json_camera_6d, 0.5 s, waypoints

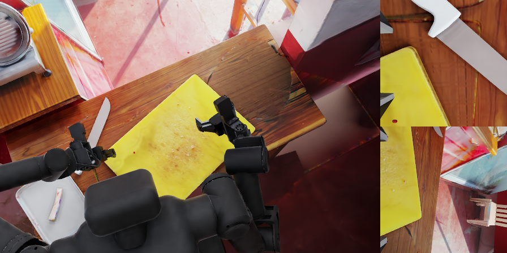R 63 -59 1223, -49 -45 75, 81 -55 20, 107. L -337 128 1352, 16 15 98, 89 -44 -8, 76. Camera 1370, 0 -33 -94
{"right": {"position": [0.063, -0.059, 1.223], "rotation": [-0.323, -0.705, -0.631, 0.812, -0.549, 0.198], "gripper": 0.107}, "left": {"position": [-0.337, 0.128, 1.352], "rotation": [-0.421, -0.883, 0.207, 0.893, -0.444, -0.077], "gripper": 0.076}}

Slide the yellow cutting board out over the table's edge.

{"right": {"position": [0.063, -0.059, 1.223], "rotation": [-0.323, -0.705, -0.631, 0.812, -0.549, 0.198], "gripper": 0.107}, "left": {"position": [-0.299, 0.141, 1.359], "rotation": [-0.605, -0.762, 0.230, 0.772, -0.632, -0.066], "gripper": 0.096}}
